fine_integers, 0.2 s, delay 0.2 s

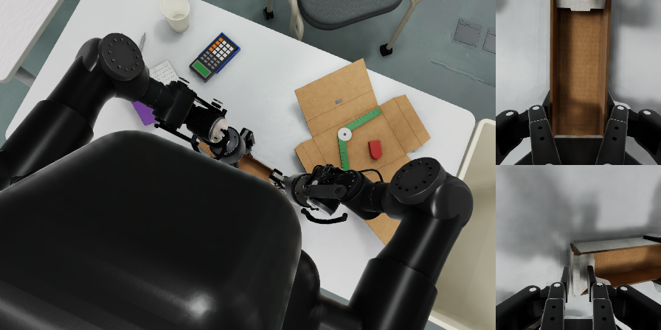R 230 -86 34, 4 30 -95, 11 95 30, 23. L 239 31 11, -4 -30 -95, -100 9 1, 55. Camera 89 -55 1047, 15 7 -99, 44 -90 0
22987,-8634,3371,1796,30784,4798,2286,23945,3092,1101,19551,-21402,2872,5502

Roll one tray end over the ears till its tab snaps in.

22870,-8050,2546,1611,31411,643,1536,23943,3095,1104,19531,-21419,2888,4777
